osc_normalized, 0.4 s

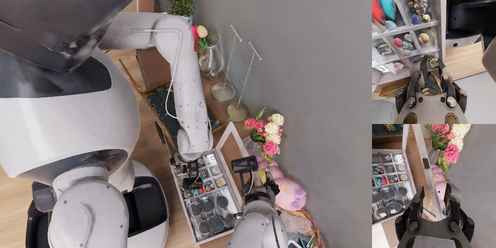R 432 -207 236, 48 60 -64, 87 -23 43, 51. L 223 -19 51, -20 8 -98, -97 13 21, 22. Camera 140 -361 978, 16 48 -86, 95 -31 0

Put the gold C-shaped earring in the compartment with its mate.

[0.000, 0.000, 0.000, 0.000, 0.000, 0.000, 0.18, -0.002, -0.003, -0.014, 0.002, 0.009, -0.004, 0.38]
